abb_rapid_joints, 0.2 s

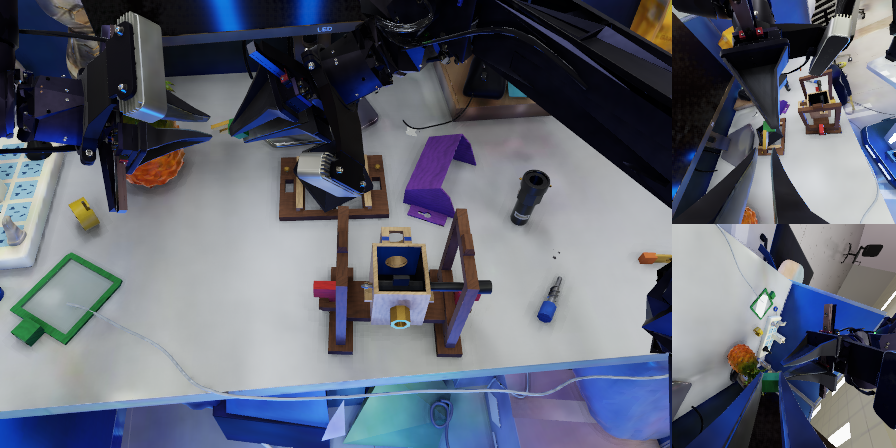R joints 18 119 122 -55 -49 -157, 453 -24 268, 13 84 -53, -26 55 80, 18. L joints -18 122 124 -51 54 75, 464 21 269, 11 -89 -44, -90 10 -42, 16. Camera 71 -12 607, 59 -15 -80, -25 -97 0
T_ROB_R: MoveAbsJ [17.8,119.5,121.9,-54.6,-49.0,-156.7], vmax, fine, tool0;
T_ROB_R: g_MoveTo 17.7;
T_ROB_L: MoveAbsJ [-18.3,122.4,124.4,-51.2,53.9,74.7], vmax, fine, tool0;
T_ROB_L: g_MoveTo 16.2;

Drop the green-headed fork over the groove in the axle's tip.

T_ROB_R: MoveAbsJ [17.8,118.7,121.8,-56.6,-48.0,-154.3], vmax, fine, tool0;
T_ROB_R: g_MoveTo 0.0;
T_ROB_L: MoveAbsJ [-16.7,121.6,125.2,-54.6,55.2,77.3], vmax, fine, tool0;
T_ROB_L: g_MoveTo 16.9;
